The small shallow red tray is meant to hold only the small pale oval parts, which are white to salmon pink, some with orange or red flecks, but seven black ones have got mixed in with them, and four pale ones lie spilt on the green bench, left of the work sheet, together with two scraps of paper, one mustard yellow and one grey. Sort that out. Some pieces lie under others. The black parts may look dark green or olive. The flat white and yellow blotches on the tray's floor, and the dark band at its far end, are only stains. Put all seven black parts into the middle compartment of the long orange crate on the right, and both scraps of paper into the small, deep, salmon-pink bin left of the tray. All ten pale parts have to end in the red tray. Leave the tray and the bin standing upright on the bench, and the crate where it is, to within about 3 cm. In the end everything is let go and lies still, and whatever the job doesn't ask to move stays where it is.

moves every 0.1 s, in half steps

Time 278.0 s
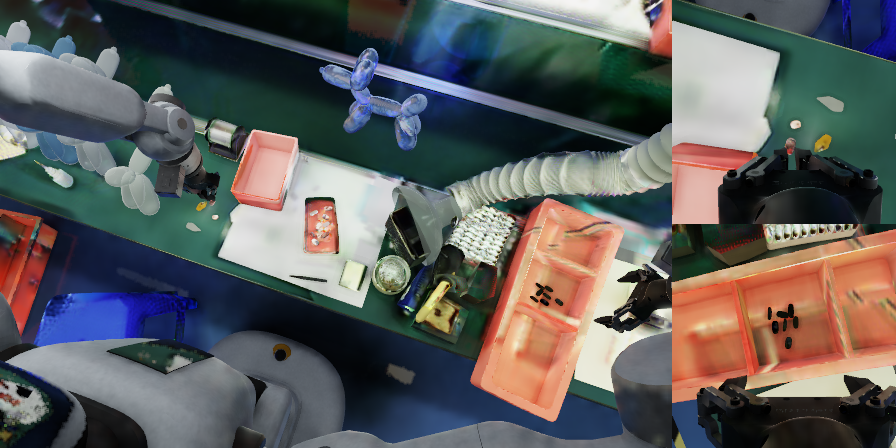C570 R634708279492599507563500578100e571592234 L425723341500600499400500506010e381571318

L503470503501488498500
L501472502500488500500
L501472504500486500500
L503472505502486499500
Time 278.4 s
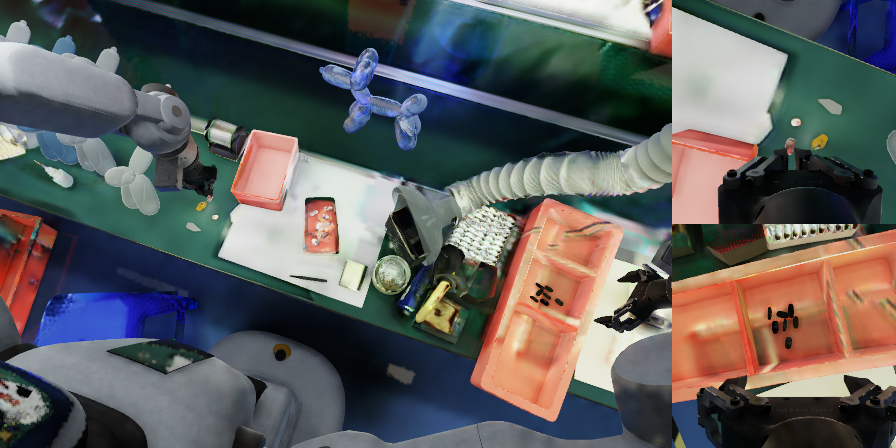C570 R634708279492599507563500578100e571592234 L425718341500600499400500498010e380567316

L503472505502488499500
L499472502500488500500
L501482504500492500500
L501494504
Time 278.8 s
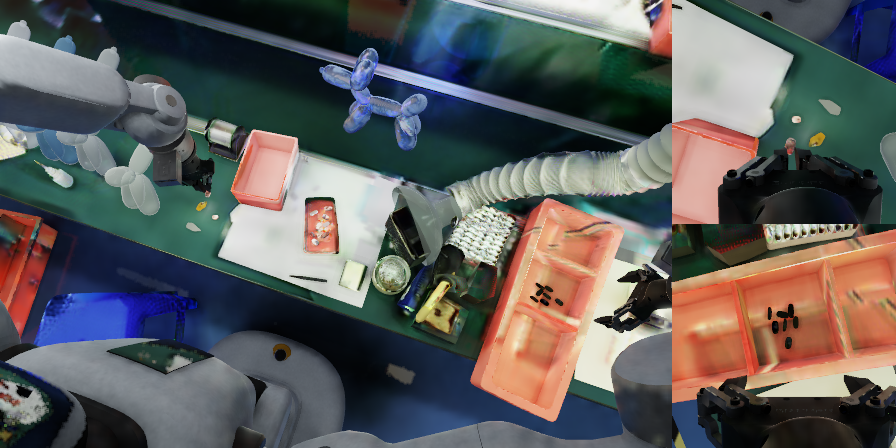C570 R634708279492599507563500578100e571592234 L425713342500600499400500490010e378565313

hold
hold
L512500503501498498500e503502503
L544502513504488493500e514510510
L588506519507476490500e532518520
